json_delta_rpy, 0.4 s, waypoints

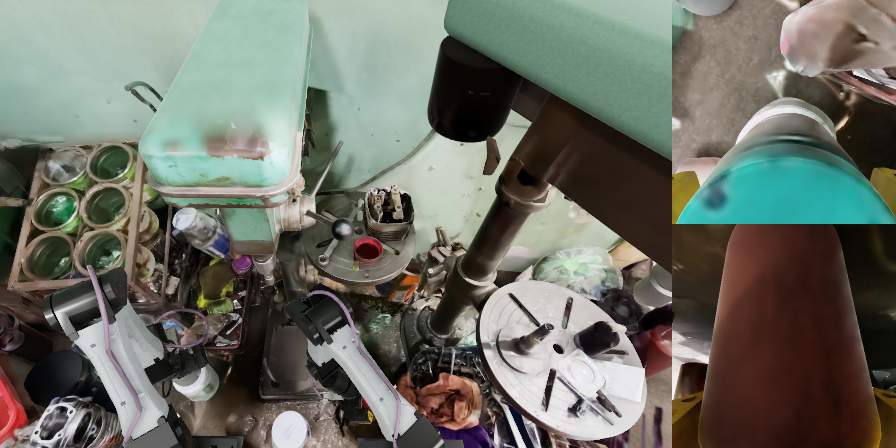R 170 -172 112, -10 -62 -78, 99 -12 -3, 79. L 225 356 200, 31 17 -94, 49 -87 0, 94. Camera -58 -57 1175, 63 -1 -77, 1 -100 2

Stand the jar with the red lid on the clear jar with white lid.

{"right": {"position": {"x": -13.2, "y": 6.3, "z": 63.5}, "rotation": {"roll": -3.3, "pitch": 2.2, "yaw": -4.2}, "grip": 0.40}, "left": {"position": {"x": -23.5, "y": -13.8, "z": 32.8}, "rotation": {"roll": -1.6, "pitch": 2.7, "yaw": 0.0}, "grip": 1.00}}
